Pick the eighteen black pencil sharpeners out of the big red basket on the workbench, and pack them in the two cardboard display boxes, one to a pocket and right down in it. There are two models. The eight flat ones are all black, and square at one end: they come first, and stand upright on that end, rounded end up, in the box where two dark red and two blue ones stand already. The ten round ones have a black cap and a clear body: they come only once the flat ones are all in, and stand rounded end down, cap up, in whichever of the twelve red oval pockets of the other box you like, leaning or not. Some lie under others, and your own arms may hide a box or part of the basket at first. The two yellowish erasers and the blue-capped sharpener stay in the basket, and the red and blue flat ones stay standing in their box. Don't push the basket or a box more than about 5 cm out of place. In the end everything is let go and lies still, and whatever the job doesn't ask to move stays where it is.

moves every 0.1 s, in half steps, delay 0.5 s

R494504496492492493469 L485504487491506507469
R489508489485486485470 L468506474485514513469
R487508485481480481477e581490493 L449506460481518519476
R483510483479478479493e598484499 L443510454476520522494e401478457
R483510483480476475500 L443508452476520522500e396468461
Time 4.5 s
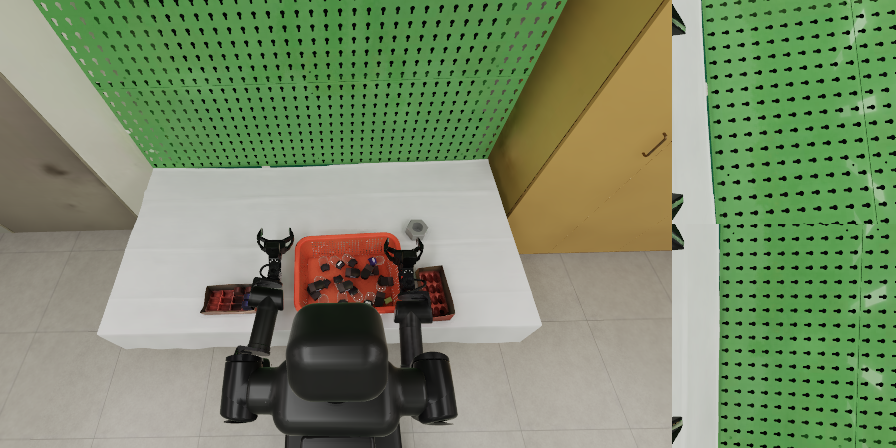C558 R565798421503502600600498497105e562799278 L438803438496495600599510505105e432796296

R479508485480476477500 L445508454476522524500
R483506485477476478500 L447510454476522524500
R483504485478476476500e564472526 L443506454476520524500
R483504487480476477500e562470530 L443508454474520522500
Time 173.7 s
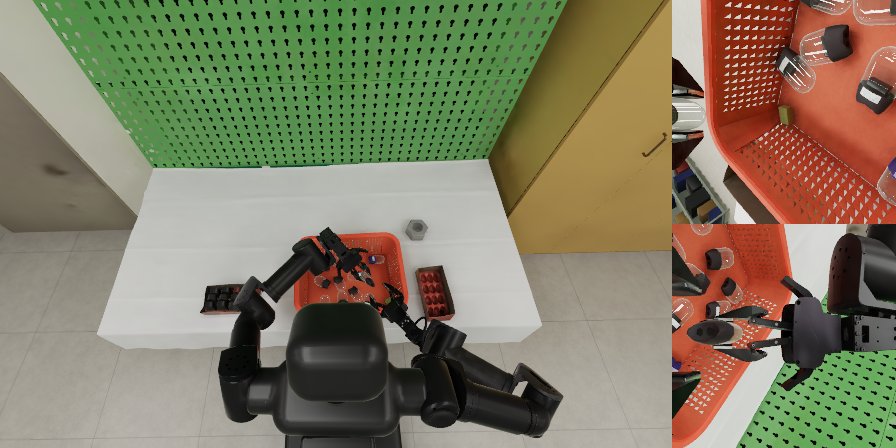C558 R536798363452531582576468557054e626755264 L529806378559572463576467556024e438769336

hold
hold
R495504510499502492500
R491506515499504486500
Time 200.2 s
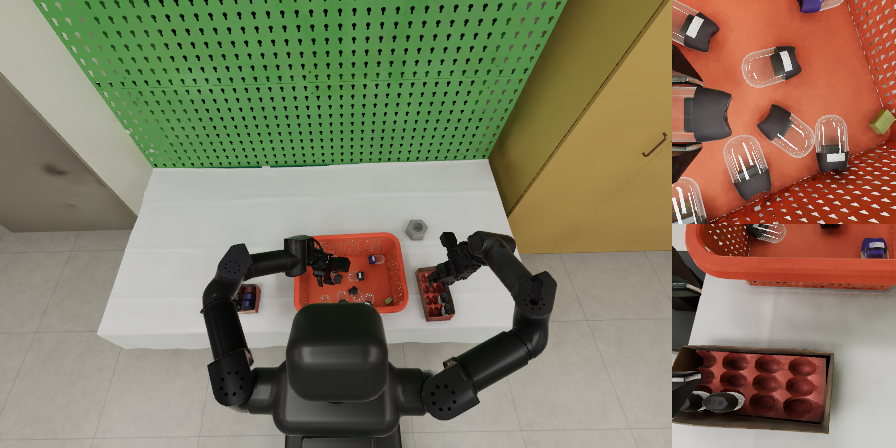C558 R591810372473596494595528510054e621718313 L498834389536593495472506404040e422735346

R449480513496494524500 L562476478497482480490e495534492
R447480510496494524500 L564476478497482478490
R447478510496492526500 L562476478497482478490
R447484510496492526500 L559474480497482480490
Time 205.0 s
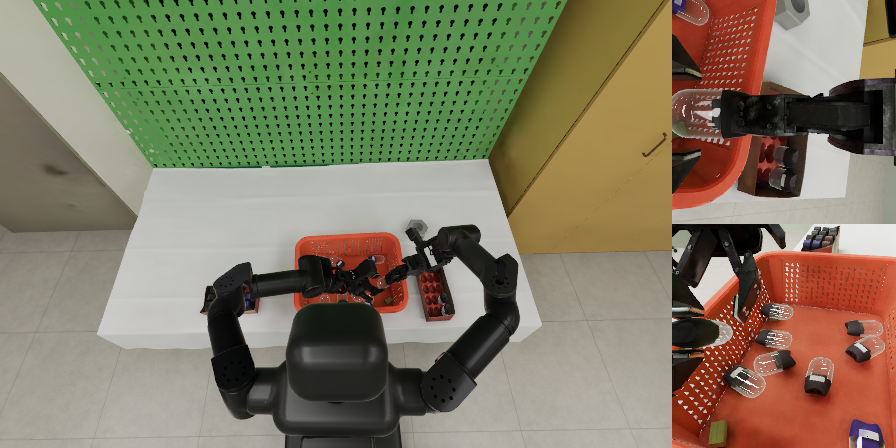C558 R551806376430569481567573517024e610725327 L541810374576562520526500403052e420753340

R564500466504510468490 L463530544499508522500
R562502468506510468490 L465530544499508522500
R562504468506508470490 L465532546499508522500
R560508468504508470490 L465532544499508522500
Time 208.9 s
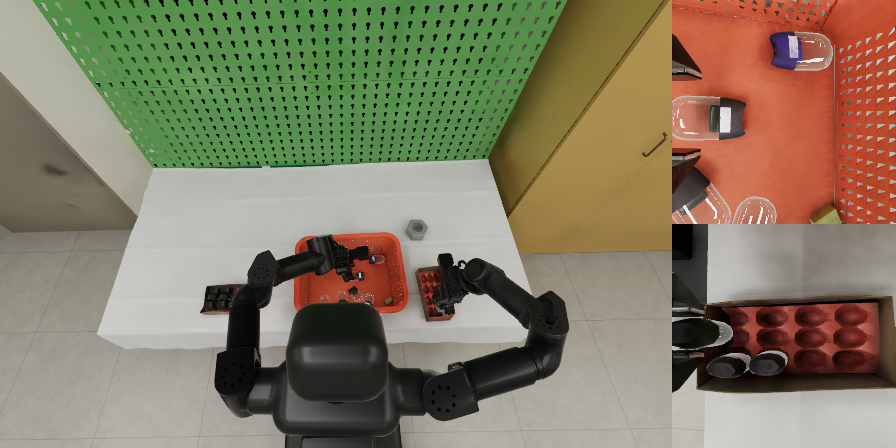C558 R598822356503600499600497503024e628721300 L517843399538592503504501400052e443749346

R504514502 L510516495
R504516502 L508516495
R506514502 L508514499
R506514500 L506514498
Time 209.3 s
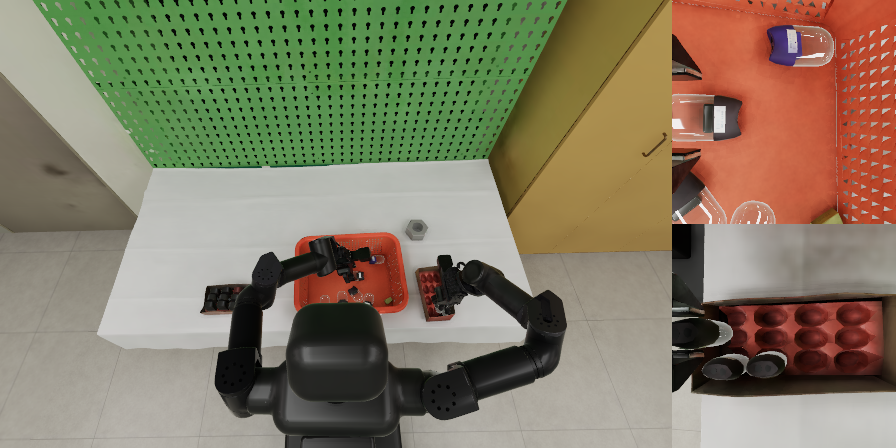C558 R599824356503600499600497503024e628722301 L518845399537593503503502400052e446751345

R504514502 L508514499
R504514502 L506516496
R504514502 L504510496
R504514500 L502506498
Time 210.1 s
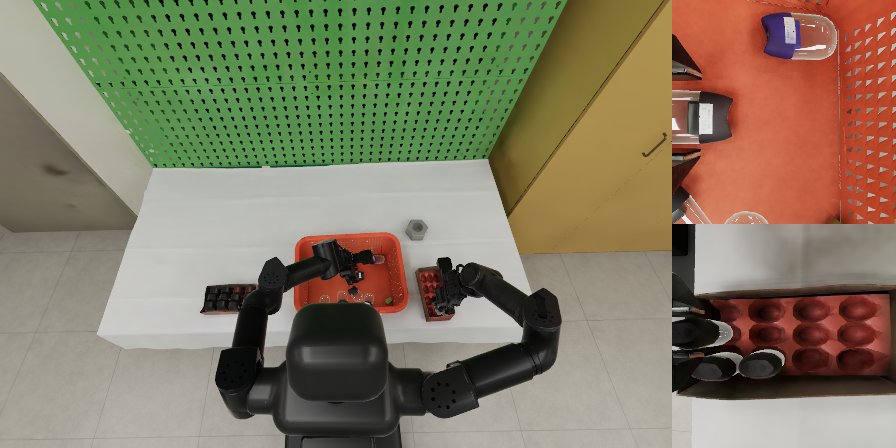C558 R600830356503600499600497503024e627723302 L520851399537593502503501400052e450756343

R502510502 Le498512494
R502504502 L504500494
hold
L498498504
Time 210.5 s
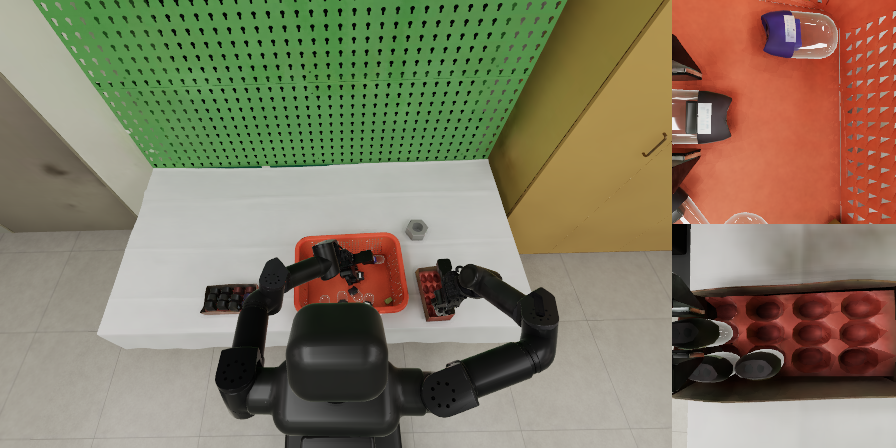C558 R600833356503600499600497503024e627724303 L521851399537593502503501400052e450756343

L498498504
hold
hold
hold
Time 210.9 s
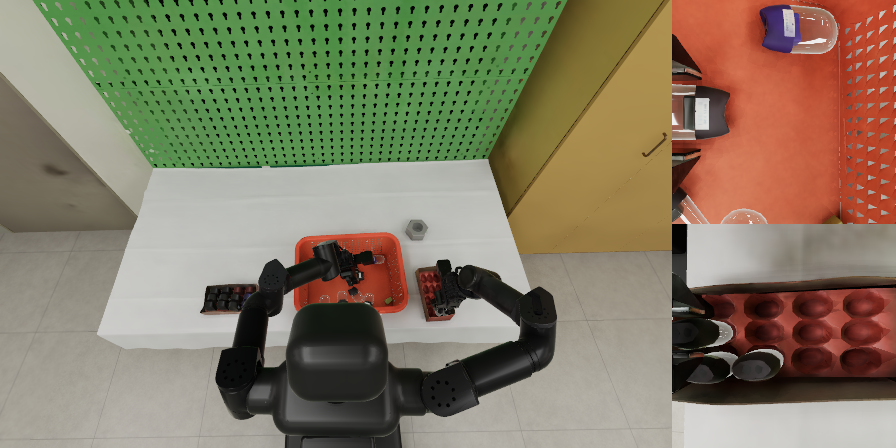C558 R600834356503600499600497503024e626724304 L521851398538593502503500400052e450757343

hold
hold
R500500500500500500532 L500500500500502500460
R500500500500500500532 L500500500500502500460
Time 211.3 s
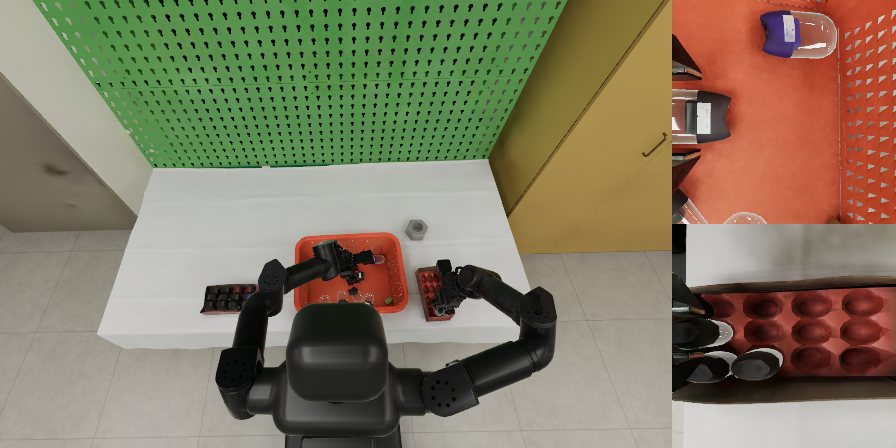C558 R600834356503600499600497503024e626724304 L521851399537593502503501400052e450757343

R500500500500500500527 L498500502500500500460
R500500500500500500510 L498500502500500500460
L498500502500500500460
L498500502500500500460
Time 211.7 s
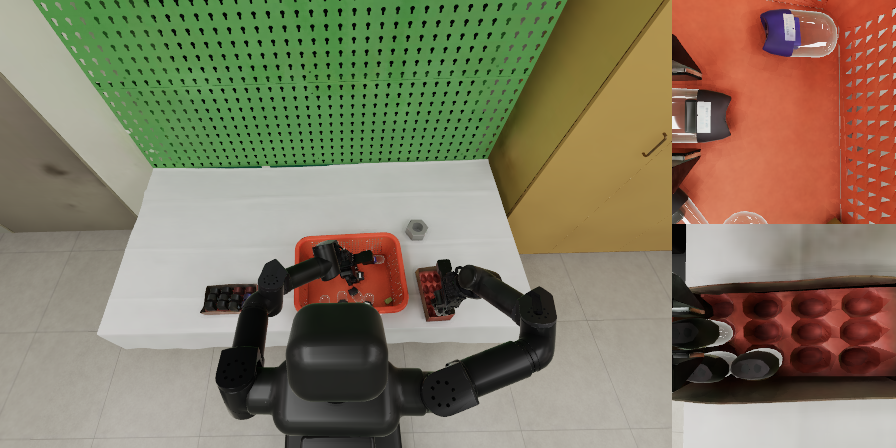C558 R600834356503600499600497503025e626724304 L521851398537593502503501400047e450757343

hold
hold
R500470500
R500440500
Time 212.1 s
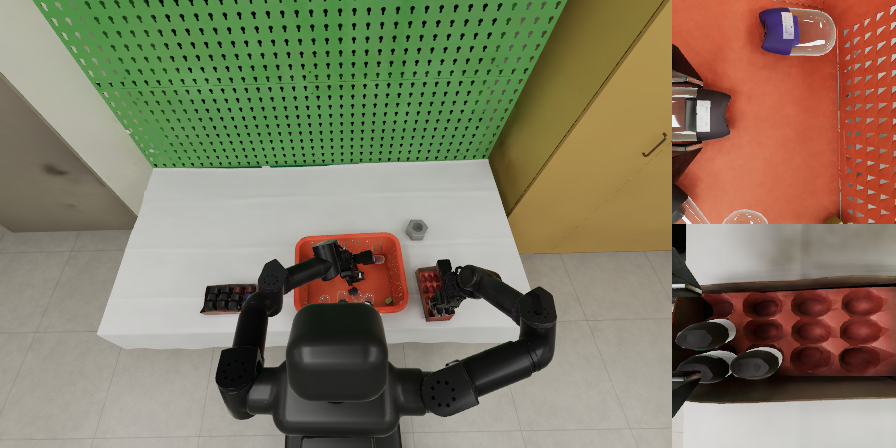C558 R600834356503600499600497503054e626724304 L521851398538593502502501400040e450757343

R496444506
R489442511504500506500 L496486500
R483434507501500512500 L494472500
R483430513501500512500 L498464502
R473452520503502522500 L506446494500500494490
R462470526502502532500 L513430487501500490490
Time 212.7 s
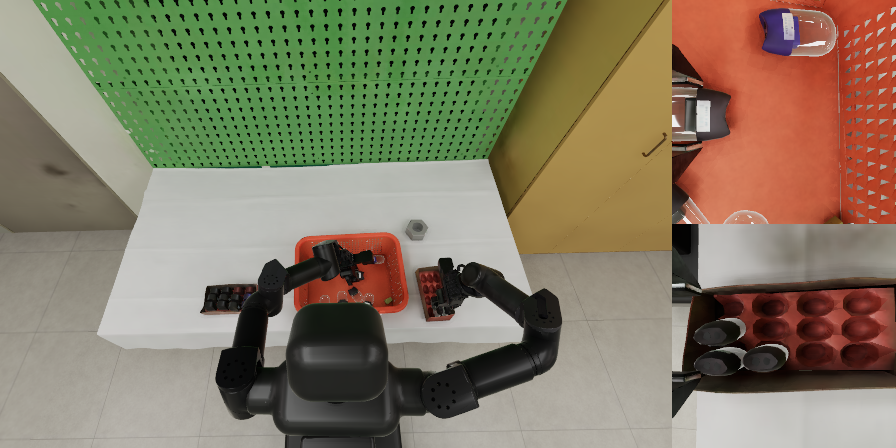C558 R601828356504600498600496503054e627723302 L521851398538593502502501400040e450757343

R479484515501500520500 L510448495503502492490
R477486514501500520500 L521460487503502488490e474504496
R463484518500502532500 L532462474501500484490e470512492
R458480523500502536500 L538462468499500480490
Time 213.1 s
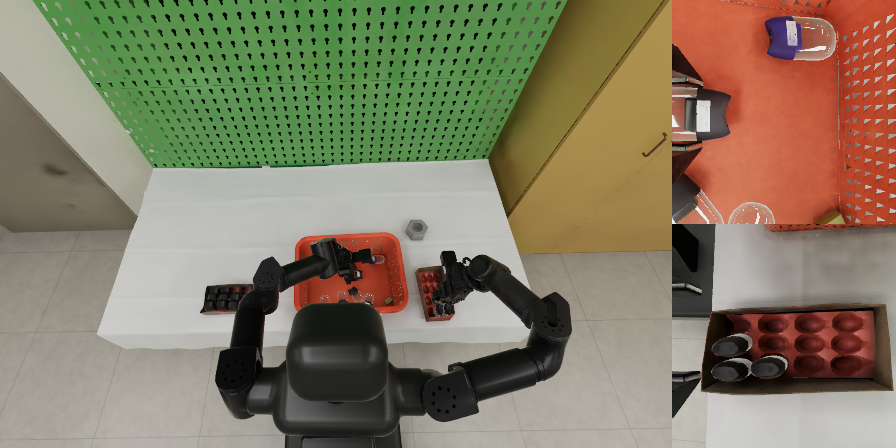C558 R597817357495600498600505503054e628721299 L519846398537593501503500400040e446755344

R458482521498500534500 L536466470499502482490
R458482521498500534500 L532470472499502484490
R458482521500502536500e493516518 L534470472501502484490
R458482521500502536500e493520516 L534468474501500484490
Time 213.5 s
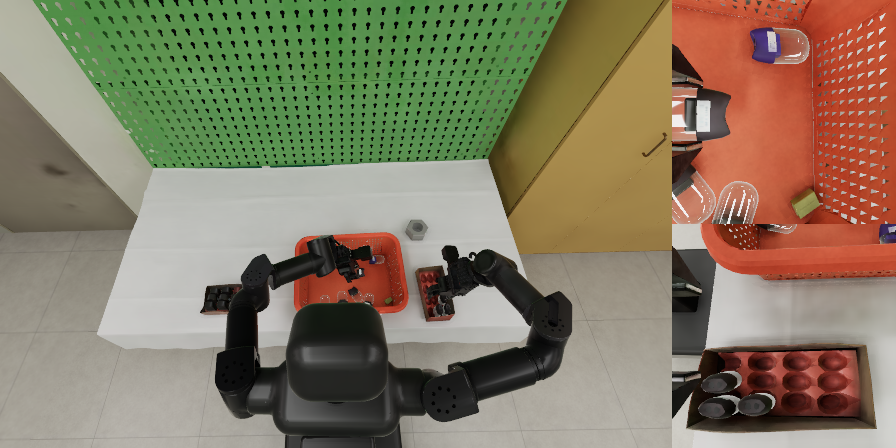C558 R590813361475597499597525502054e628720300 L522837396543590502503501400040e439753345

R457484519498500536500 L534468472499500484490
R457484519498500536500 L532468472499502482490
R456484521500502534500 L532470474501502482490
R456486521500502534500 L532470474501500484490
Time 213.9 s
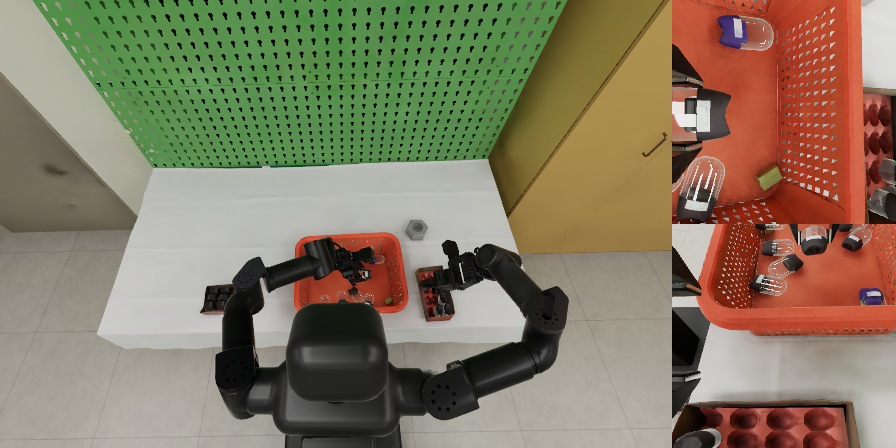C558 R581808366450587499587550501054e626721304 L528830390554584502502501400040e434755343

R454484521500500536500 L534468472499500484490
R449500515498500526500 L536464468499502482490
R447514510499500516500 L534466470501502482490
R460514503499500510500 L526476478501500488490
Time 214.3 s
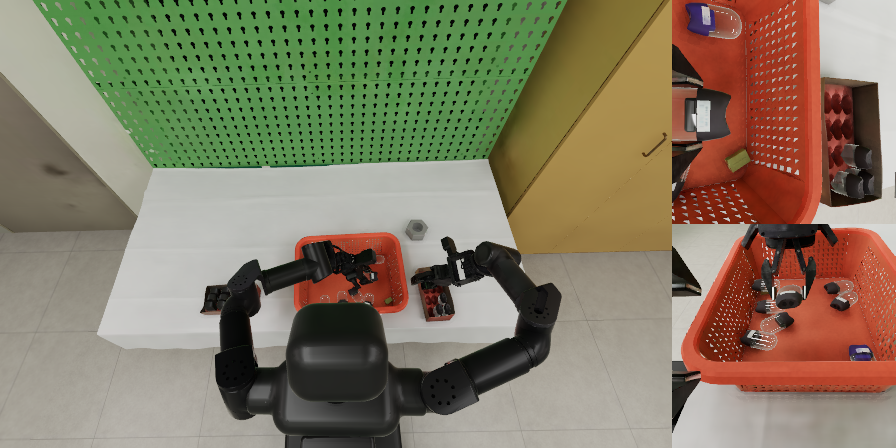C558 R572804370429570499570571500054e624724308 L534824386563578502502501400040e431756342

R470514500 L519482483499500490490
R470514500 L517482485501500490490
R470512498 L515484487501500492490
R476510496 L513486487498502494490
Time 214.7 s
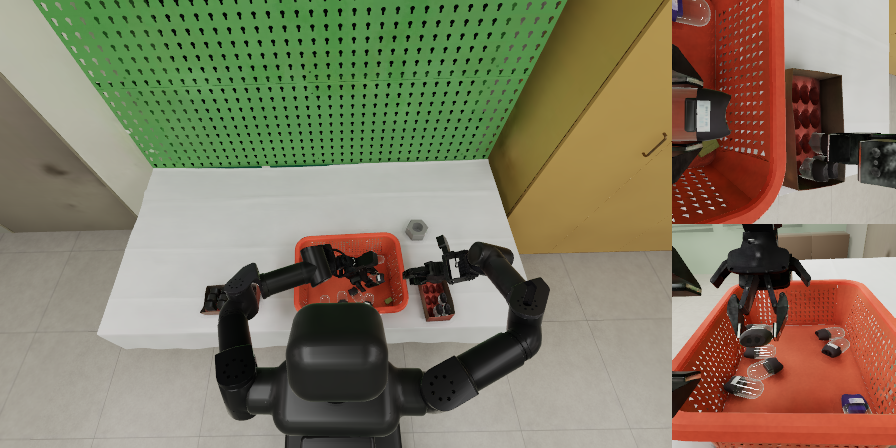C558 R562802374415553499553585500054e621727313 L540818381571570502502501400040e429759340

R480508497 L513486491
R482508497 L513488491500500494490
R484506499 L513488491
R484506499 L511490491500500496490
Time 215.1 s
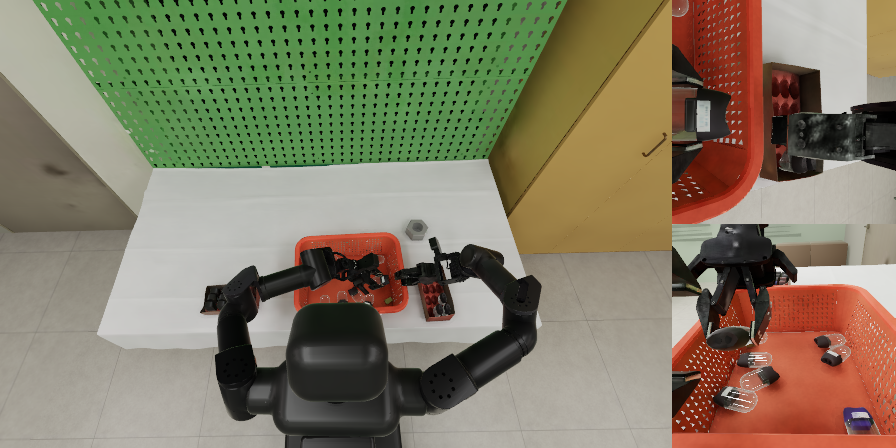C558 R556805374414551500551586500054e620729315 L543815378575566502502501400040e428761339

R484506499e498514500 L509490493500500496490
R488506497e500514498 L509492493
R492502497 L506494494
L504494498
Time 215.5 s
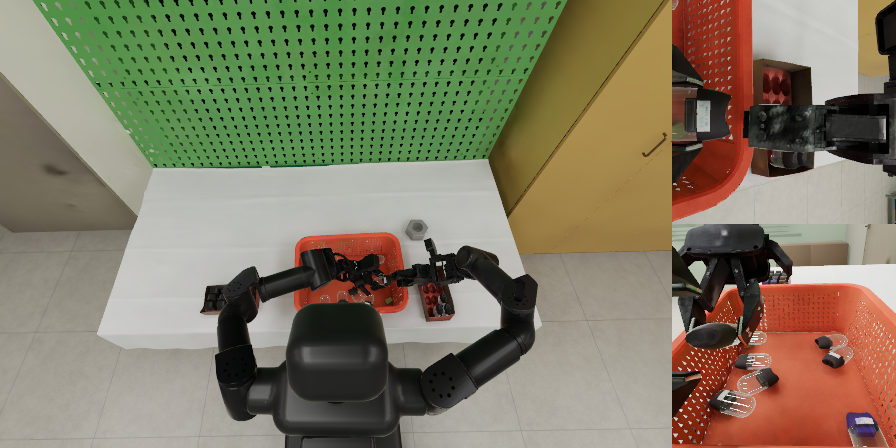C558 R552807374414551500551586500054e619731316 L545813376577564502502501400040e427761339

L504494498
L504496498
L504496498
L502498498
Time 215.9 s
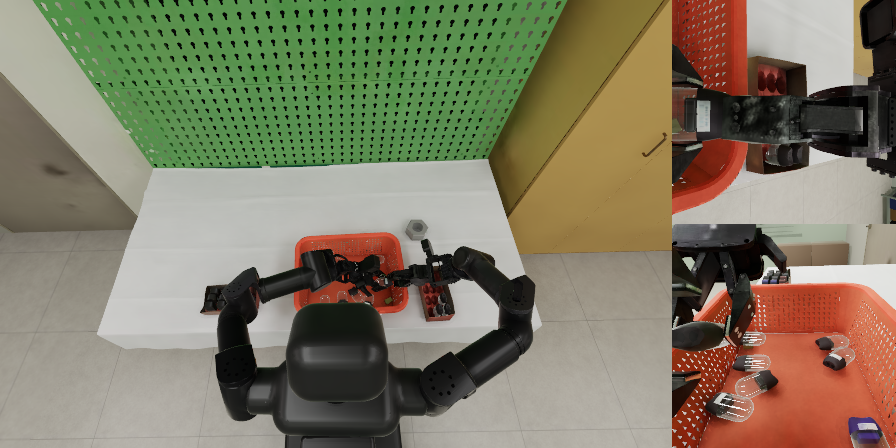C558 R550808374414551499551586500054e619732316 L546812375578562502502501400040e427762338

hold
hold
hold
hold
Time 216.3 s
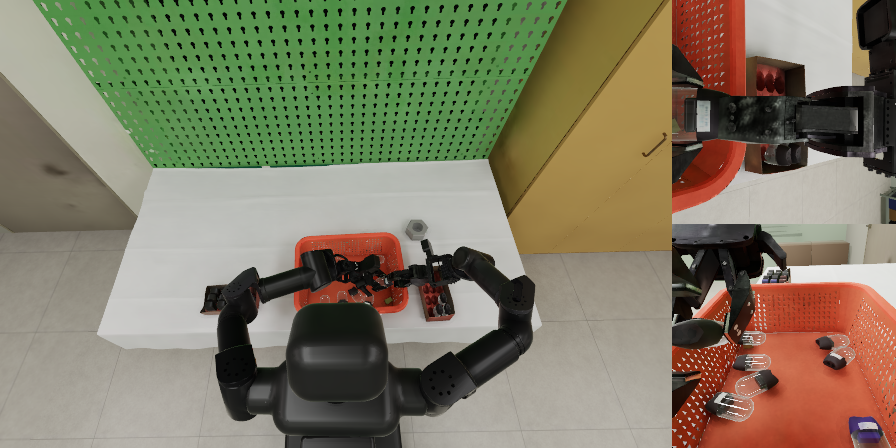C558 R550809374414551499551586500054e619732316 L546812375578562502502501400040e427762338

R500500502500500502460
R500502506500500500460
R500504506500500500460
R498502504500500500475
R500500502500500500477
R500500502500500500477
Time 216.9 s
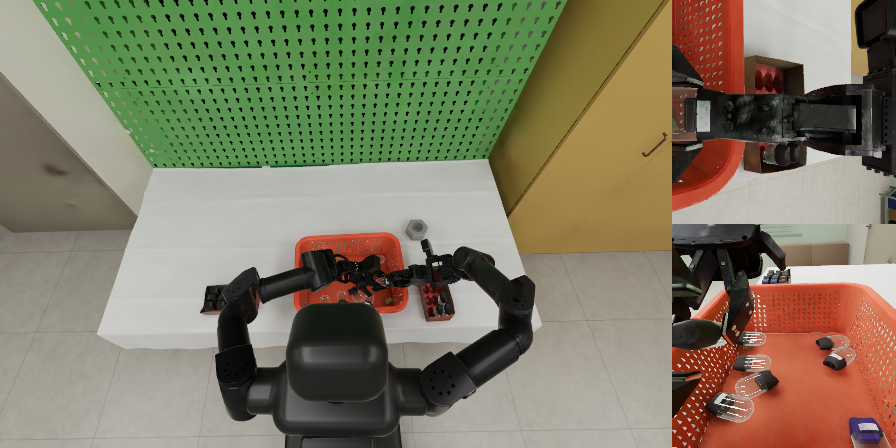C558 R549808374414550499550586500049e619732316 L546812375579562502502501400040e427762338

R500500502500500500477
hold
L502498498500502498514
L502498498500502498514
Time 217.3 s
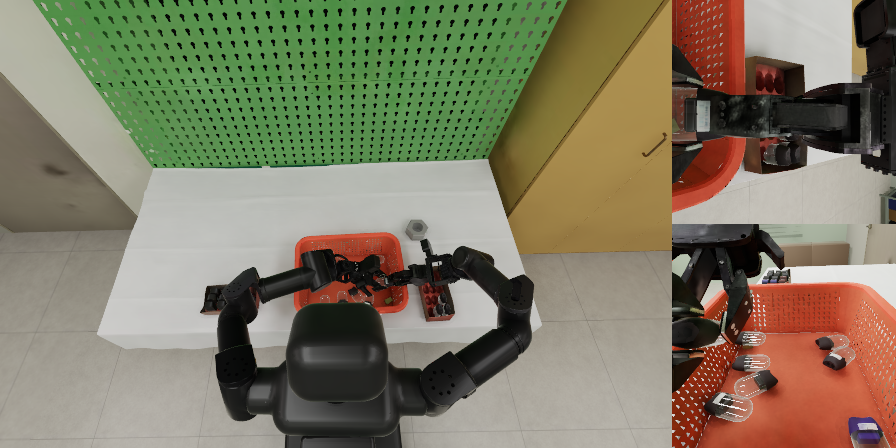C558 R549809375414550499550586500024e618733317 L546812375578562502502501400040e427762338

L502500498500500500512
hold
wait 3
L480488501
L464476502500502500500
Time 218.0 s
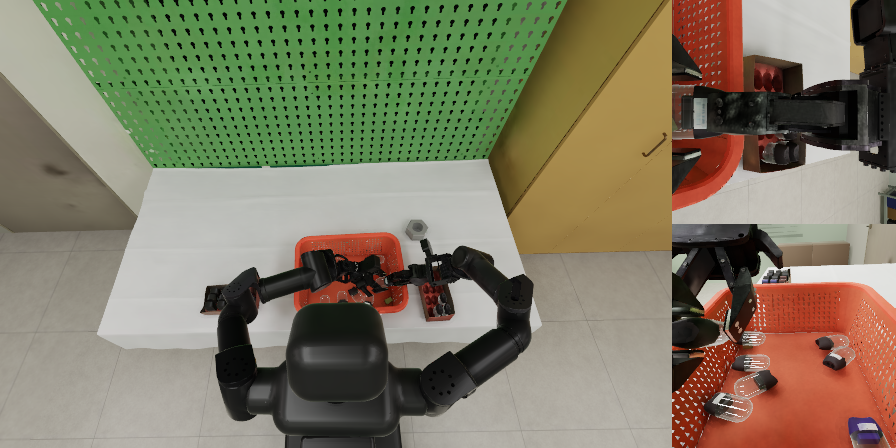C558 R549809375414550499550586500024e618733317 L547812375579562502502501400052e427762338

R512494501 L448474504506510504500
R522488499 L442478504511518511500
R536486498501500492490 L452494503515526515500
R542488497501500484490 L464508504517530517500
R544490497501500478490 L470520502517530517500
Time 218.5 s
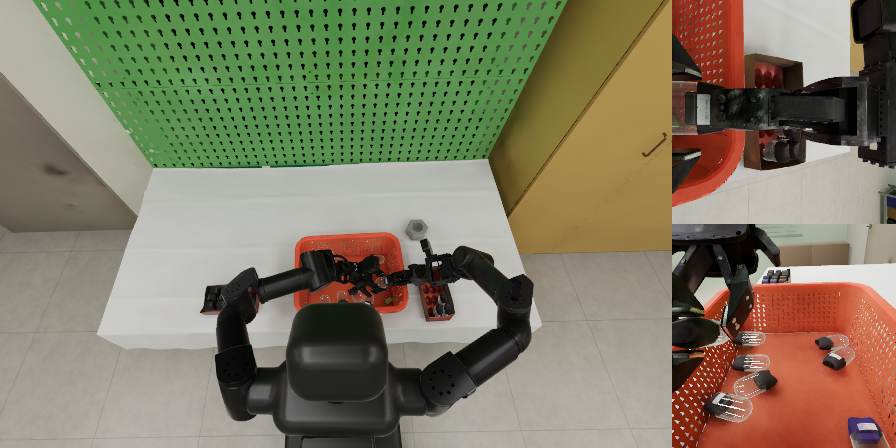C558 R549809375414550499550586500024e618733317 L545811374579562501501500400052e426761338

R541492493500500476490 L472520504515530517500
R537494492500498476490 L472520502515530517500
R535496492502498476490 L472520504517530517500
R535496492502498476490 L472520504517532517500
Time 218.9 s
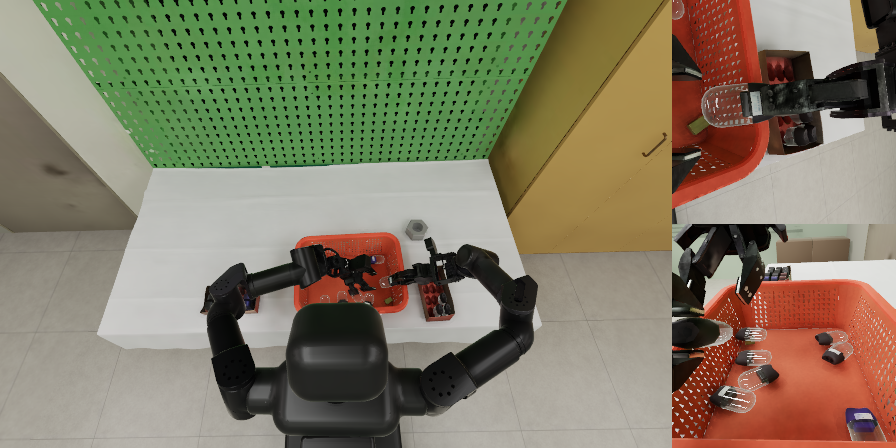C558 R555807375416554499554584500024e619731315 L535808374574567494486507401052e420755339

R537496490502498476490 L472520504517532517500
R537496492502498474490 L472520504517530517500
R535496492500498474490 L472520502515530519500
R535496492500498476490 L472518502515530519500
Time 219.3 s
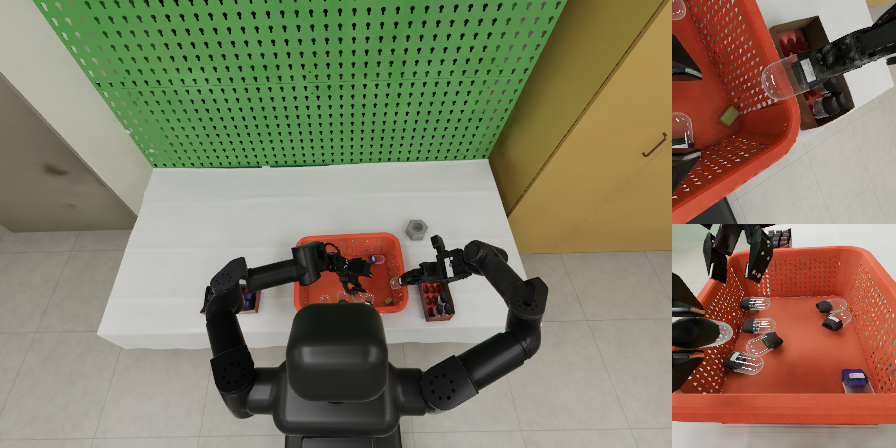C558 R563807374427568499568573500024e621727313 L530812373563576487463515408052e420749342

R535498492502498476490 L474518504517530517500
R537500490502498476490 L472520504517530517500
R535502490500498476490 L472520502515530517500
R535504492500500474490 L472518504515530517500e514494505
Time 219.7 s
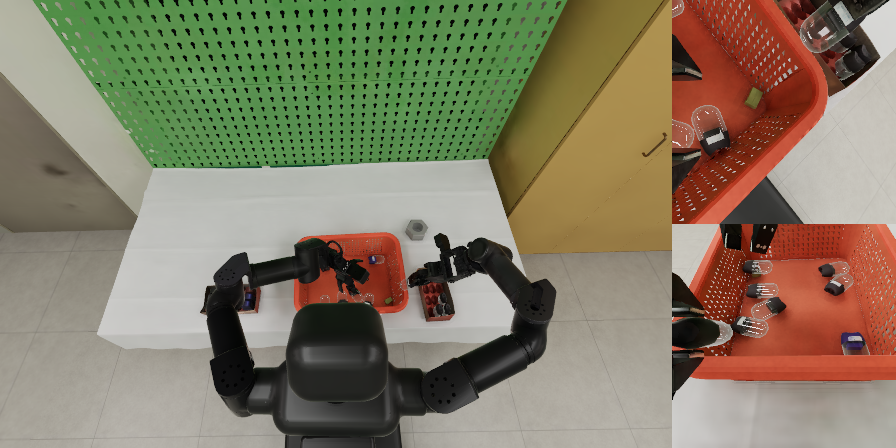C558 R571807373441581499581559501024e623724310 L524816373550585483441519422052e422745344

R535504492500498474490 L472518504515532517500e514496505
R535504492502498476490 L474520502515532517500
R535504490502498476490e505504490 L474520502515530517500
R535504490500498476490 L474518502517530517500
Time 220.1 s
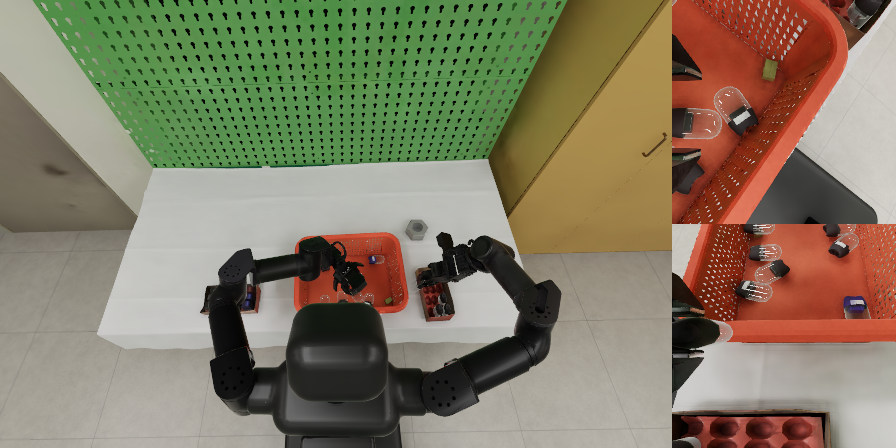C558 R579807371457590499590543502024e624721308 L518820373535592483423519439052e425742346

R533506490500498476490 L472518502517530517500
R535512492500498476490 L472520500515532517500
R535518492500498476490 L474522500515532517500
R522524493501498484490 L482528503511520513500
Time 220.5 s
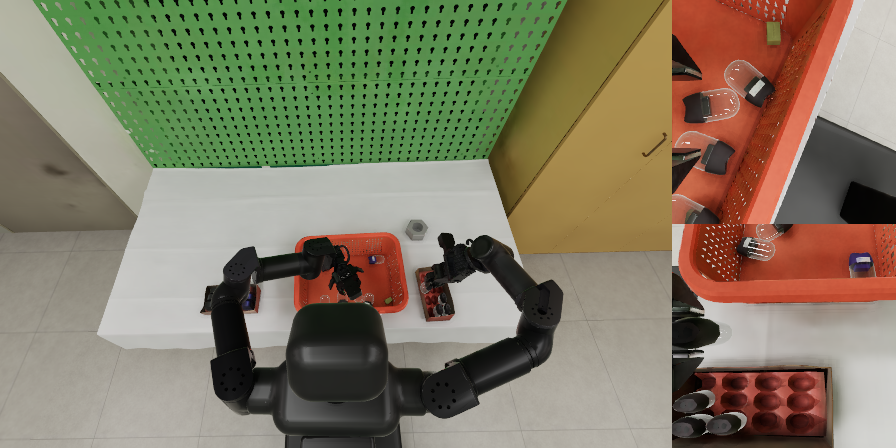C558 R587808370475597500597525503024e624720308 L513824373521597487409514461052e428740347

R506524494500498494490 L490530503506510506500
R502522494498500496490 L494528504502506502500e504524496
R502518496 L494524502502504502500e502526496
R500514496 L498520498
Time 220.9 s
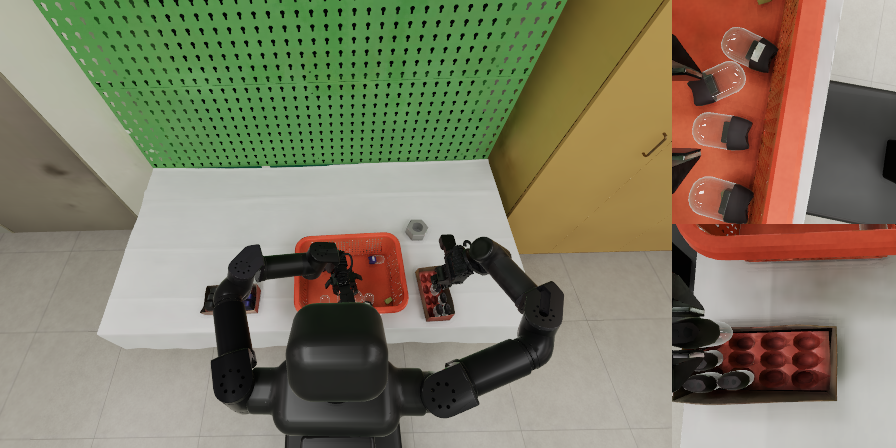C558 R595810369493600500600507503024e625721307 L508829373507600495402506484052e431738348

R502514496 L498518500502500502500
R502514496 L498516502502502502500
R502514498500500498490 L498516500
R502512498 L496516502502502502500
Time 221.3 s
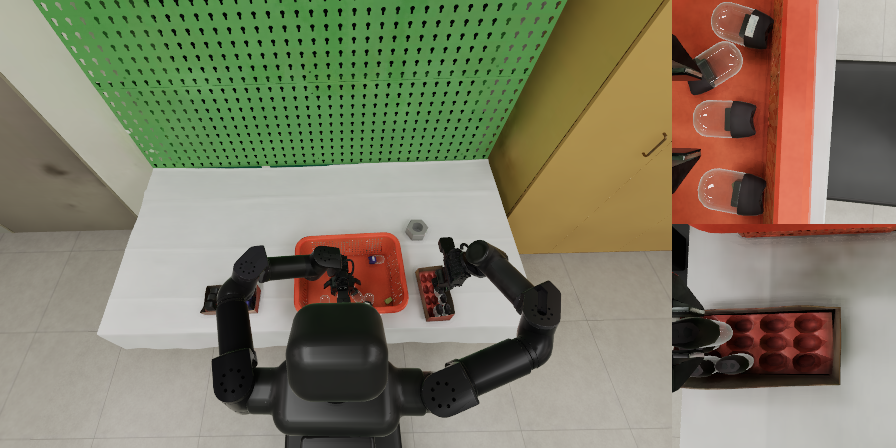C558 R598814368499600500600501504024e625721307 L505834373502600499400502492052e433740348

R500508496 L498512502
R498504496 L500506500e498514496
R498502498 Le496512496
hold
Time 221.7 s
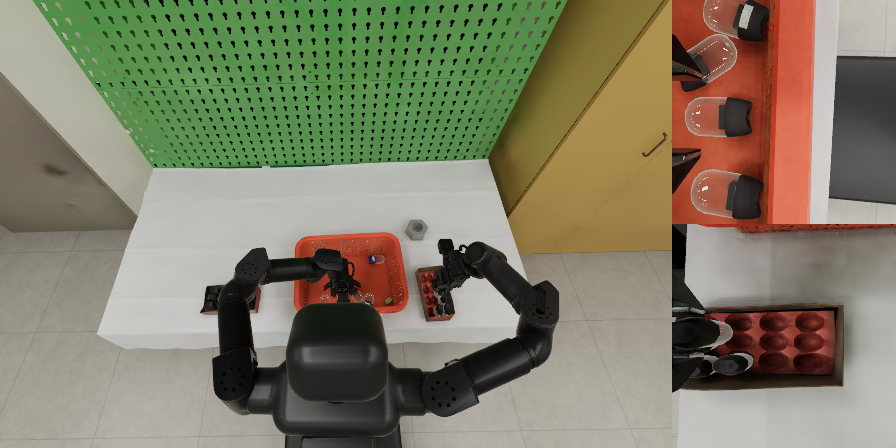C558 R598816368499600500600501504024e625722307 L505837373501600500400501493052e433742347

hold
L498500504
hold
hold
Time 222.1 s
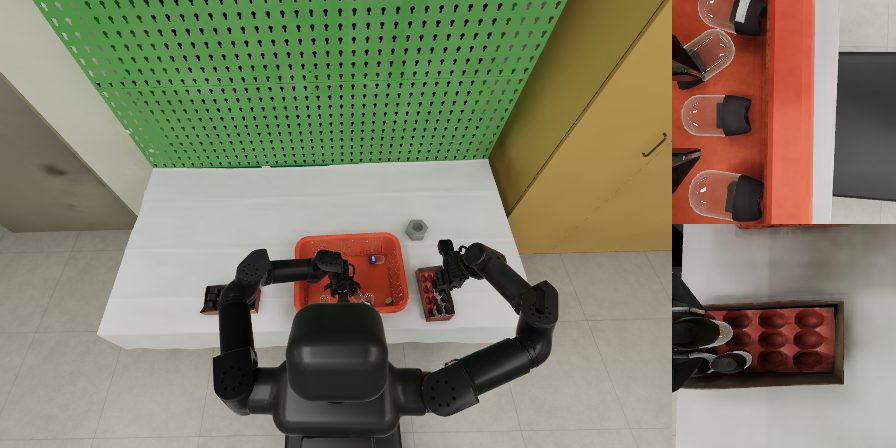C558 R598817368500600500600500503024e625722307 L505839373500600501400500495052e434743347

hold
hold
R500506500500502494490 L498506500
R498510502501504490490 L500512500
